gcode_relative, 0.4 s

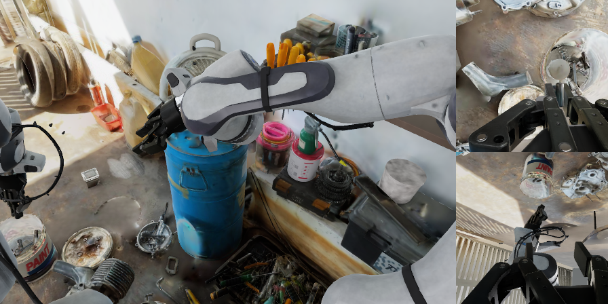R 483 189 650, 8 75 -65, -99 -1 -14, 51. L 493 608 357, -22 17 -96, 54 84 3, 13. Camera -110 5 1150, 74 -4 -67, -3 -100 2

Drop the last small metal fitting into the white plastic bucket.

T1 G91 G1 X0.0 Y0.0 Z0.0 A-0.2 B0.0 C-0.1 S50.7
T2 G91 G1 X4.0 Y37.2 Z-27.0 A5.7 B0.8 C-3.3 S0.3
